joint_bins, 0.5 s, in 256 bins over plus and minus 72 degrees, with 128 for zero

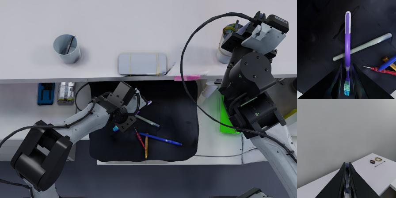R joints 29 78 84 1 51 4, 397 -243 509, 92 -39 7, -37 -91 -17, 9. L joints -35 109 64 -29 5 14, 311 75 30, 18 -23 -96, -77 -64 1, 26. Camera -2 10 1049, 36 -1 -93, 0 -100 1

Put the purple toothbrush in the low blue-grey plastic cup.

124 130 105 153 125 128 8 128 128 128 128 128 128 68
